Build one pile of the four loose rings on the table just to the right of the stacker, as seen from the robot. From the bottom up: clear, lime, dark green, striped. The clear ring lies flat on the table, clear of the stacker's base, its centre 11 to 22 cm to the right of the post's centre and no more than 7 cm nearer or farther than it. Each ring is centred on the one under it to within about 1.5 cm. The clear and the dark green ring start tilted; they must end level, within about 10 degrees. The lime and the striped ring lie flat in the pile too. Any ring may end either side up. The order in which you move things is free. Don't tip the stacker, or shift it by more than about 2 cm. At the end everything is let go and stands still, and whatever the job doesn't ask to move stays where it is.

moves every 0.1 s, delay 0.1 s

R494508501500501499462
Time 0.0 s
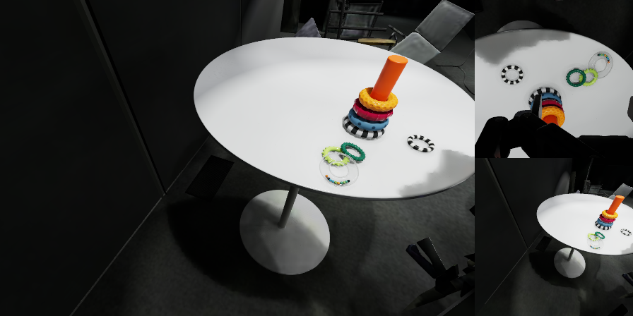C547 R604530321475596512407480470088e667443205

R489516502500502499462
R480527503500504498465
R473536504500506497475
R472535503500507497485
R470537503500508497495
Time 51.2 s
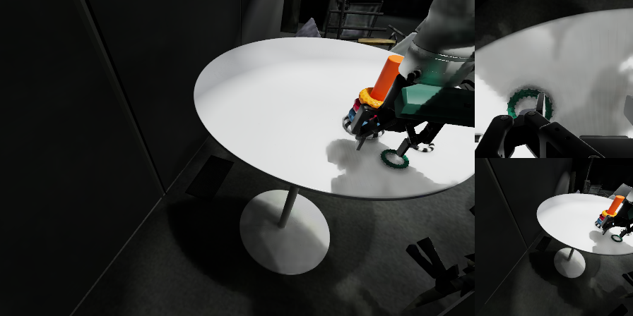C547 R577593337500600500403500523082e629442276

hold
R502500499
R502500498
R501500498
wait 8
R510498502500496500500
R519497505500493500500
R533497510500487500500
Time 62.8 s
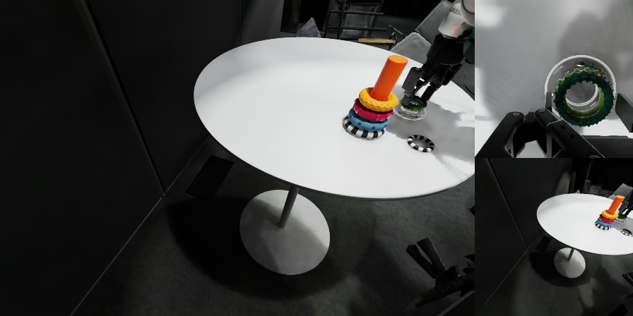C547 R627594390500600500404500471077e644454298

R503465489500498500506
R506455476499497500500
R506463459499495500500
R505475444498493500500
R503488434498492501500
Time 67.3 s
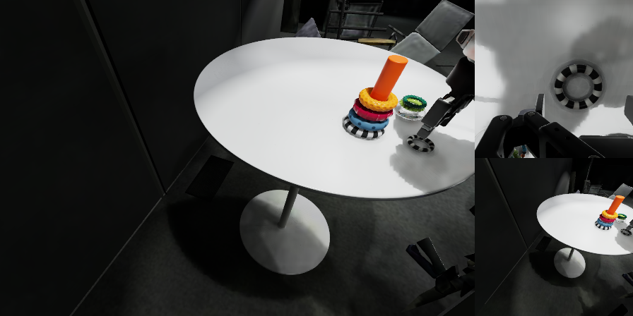C547 R618593355500600500415500448083e641442281

R500498499
R500498499
R500507499
R500514500
R501520500
R501519501
R501520502
R501518503
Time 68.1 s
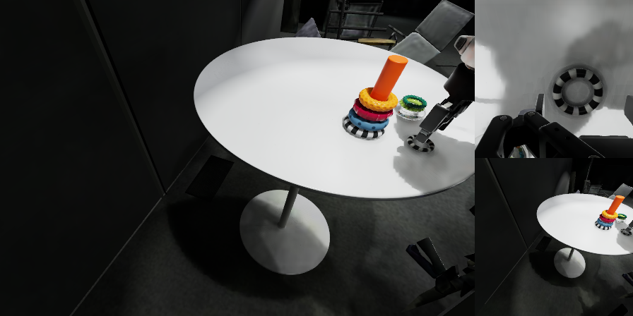C547 R618597354500600500415500447083e641443283

R500517504
R500516504
R500516505
R500515506
R501515506
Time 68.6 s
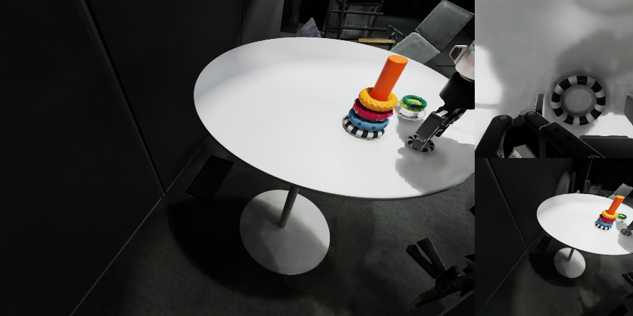C547 R618601353500600500415500447083e641444286

R501512507
R501509507
R500507508
R500505508
R500505508
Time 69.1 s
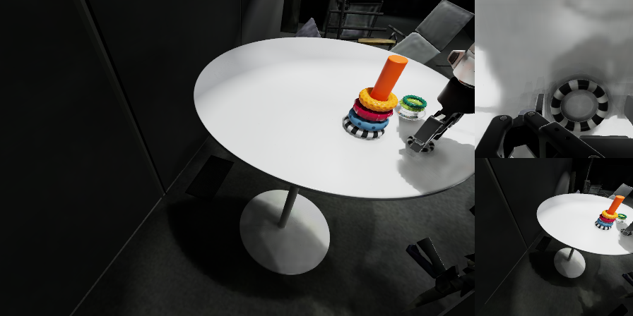C547 R618603353500600501415500448083e640446287

R500505507
R500505507
R500506507
R501506507
R501506507
R501506507
R500505507
R500505507
R500505506
R500505505
R501504504
R500504504
R500503503
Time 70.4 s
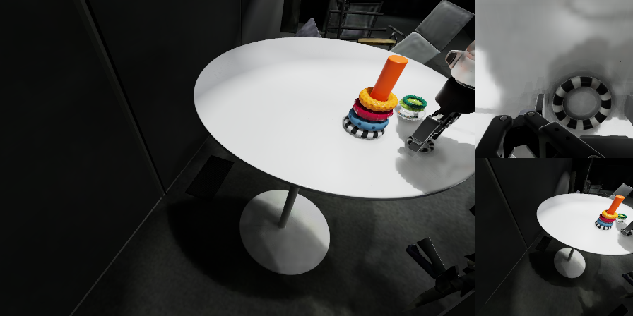C547 R618604354500600500415500448083e640446288

R500502503
R500502502
R501502502
R501502502
R501502502
R500501502
R500501502
R500501502499500500460
R500501502499500500460
R500501501499500500460
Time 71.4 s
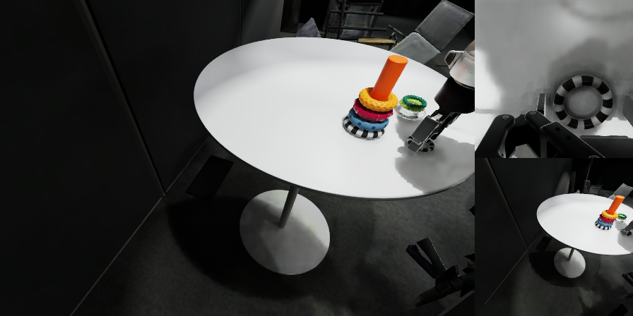C547 R618604355500600501415500448070e640447289

R501502501499500500460
R501501500499500500460
R501502500499500500460
R501502500499500500460
hold
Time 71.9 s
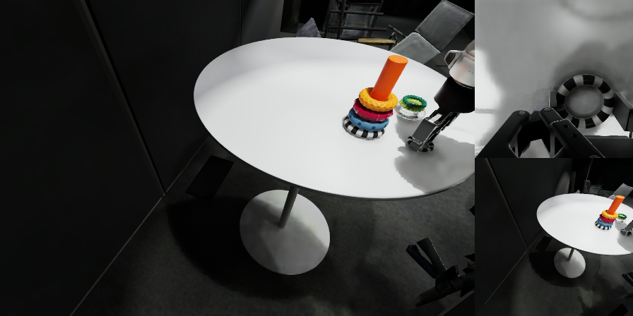C547 R618604355500600501415500448060e640447289

hold
hold
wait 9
R501492499
R501482499
R503465500
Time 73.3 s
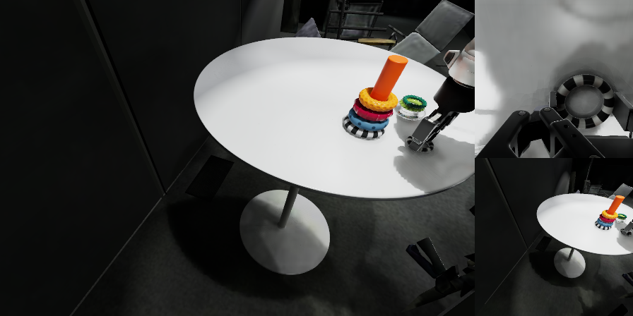C547 R618604355500600500415500448060e640446288

R504447501
R515440513
R526438525
R527451534
R522465539
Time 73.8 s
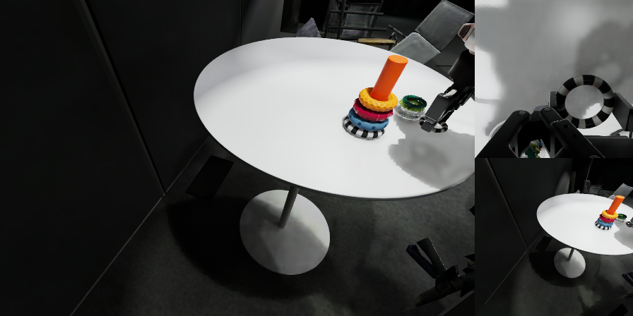C547 R625588363501600500414501448060e643442282

R515478540
R506487543
R500492546
R496496547
R495498536
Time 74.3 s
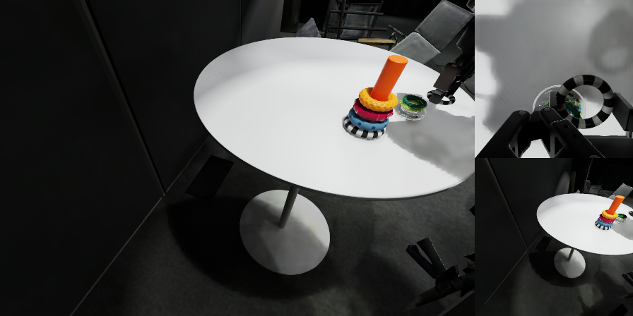C547 R630582378501600500414501448060e645444285

R495505529
R494509523
R494511519
R494511517
R495506512
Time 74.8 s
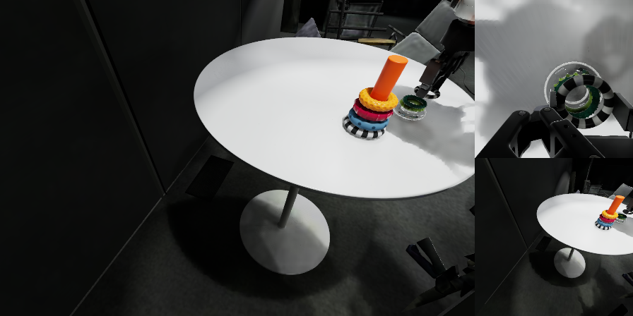C547 R629586386500600500414500449060e645449293

R496505508
R497503505
R497503503
R497503503
R497504503
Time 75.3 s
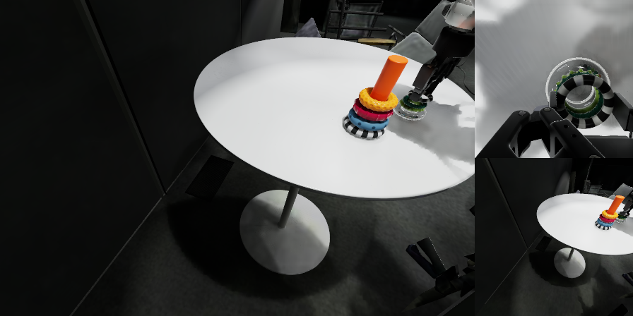C547 R628590388500600498414499449060e645452296

R497504503
R497502504503498500490
R497499504503498500490
R497497504503498500490
R497496504503498500490
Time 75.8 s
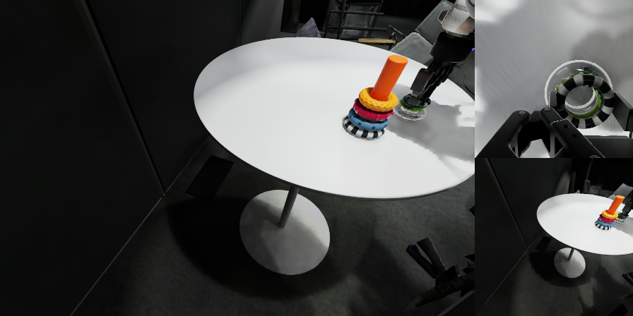C547 R628593388500600498414499449060e645454298

R497496504503498500490
R497496504503498500490
R497496504503498500490
R497496504503498500490
R498496502
R499497500
R501497499
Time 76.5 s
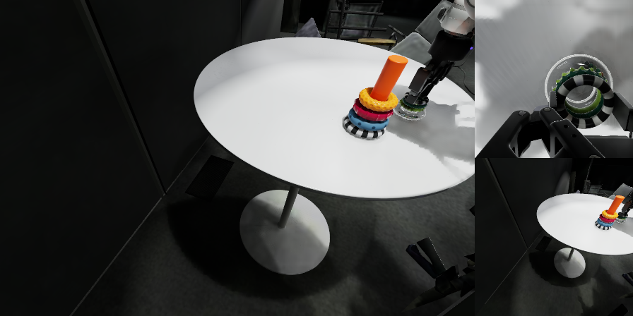C547 R627592389500600500415500447060e644454298

R502497498
R502497498
R501497498
R501497498
R501497498
R501497498
R501497497
R501498497
R501498497
R501498497
R501498497
R501498497
R501498497
R501498497
R501498498
hold
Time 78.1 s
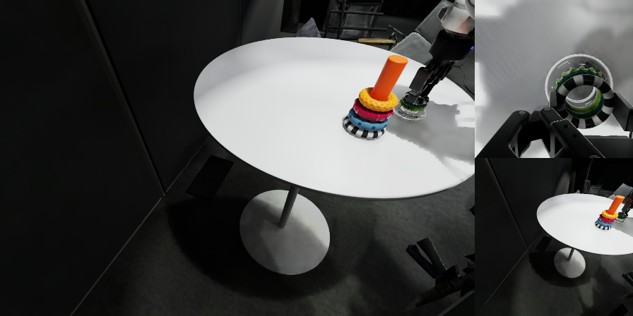C547 R628592389500600500415500447060e644453297

hold
hold
hold
hold
R500500500500500500523
R500499500500500500523
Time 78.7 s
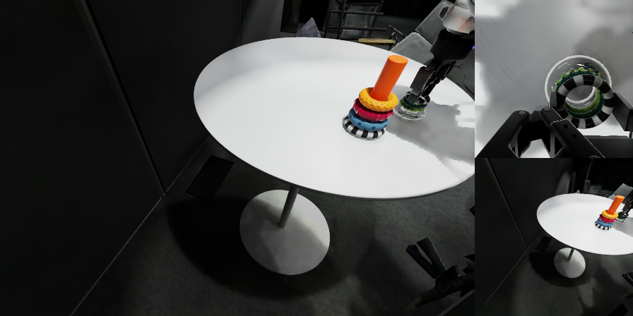C547 R628591389500600500415500447060e644453297

R500490500500500500523
R500480501500500500516
R501462500500500500507
R502448499
R506436498
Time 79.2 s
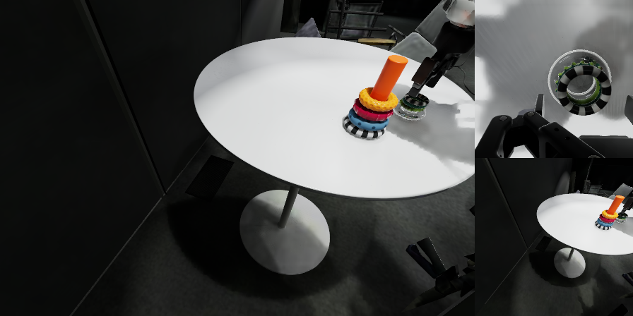C547 R628584390500600502415502447083e644450293

R510429499
R508448499497501501500
R504470499497501502500
R499490498497501503500
R496502499497501503500
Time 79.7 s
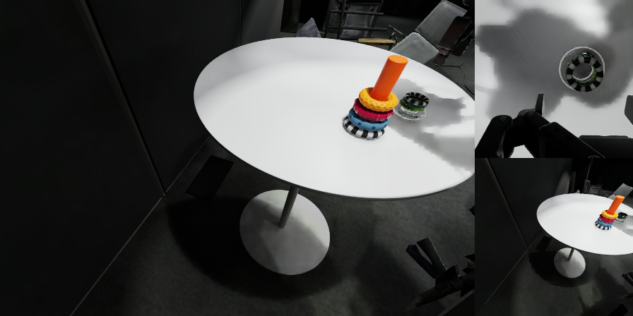C547 R631566390502600503416504446083e645443284

R496505499497501503500
R496504499497501503500
R496504500497501503500
R496504500497501503500
R496504500497501503500
R496504500497501503500
R496504500497501503500
R496503501497501502500
R497502503
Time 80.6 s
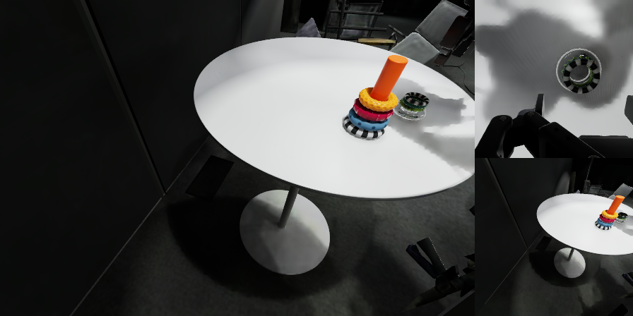C547 R631566389501600501415502447083e645443284

R497501505
R497500505
R497500504
R497499504
R497499504
R497499504
R497499504
R497499504
R497500503
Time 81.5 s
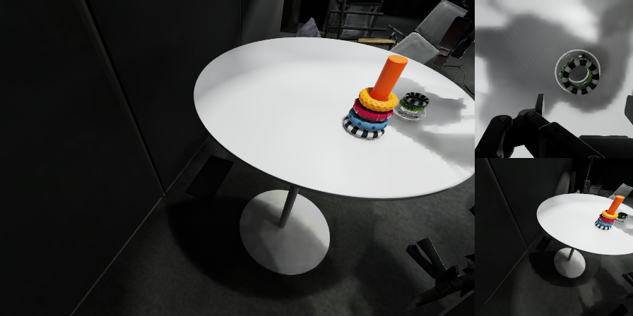C547 R631567389501600500415500447083e645444285

R498500502
hold
hold
hold
hold
hold
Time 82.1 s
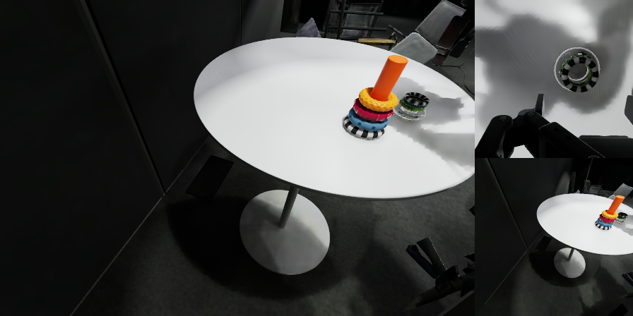C547 R630567390500600500415500447083e645444286

hold
hold
hold
hold
hold
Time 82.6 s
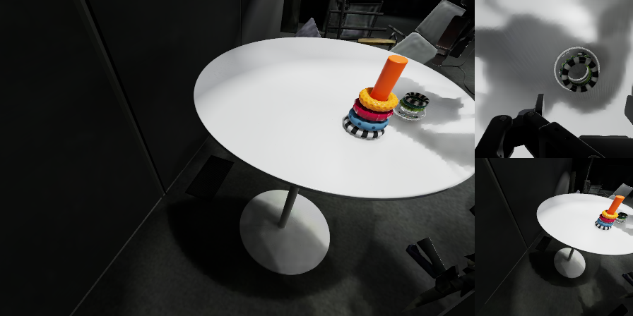C547 R630567390500600500415500447083e645444286

hold
hold
hold
hold
hold
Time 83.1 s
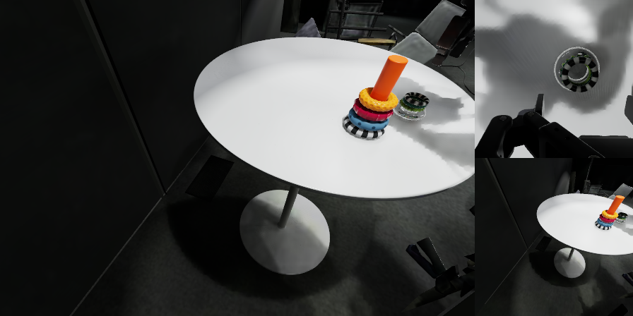C547 R630567390500600500415500447083e645444286

done
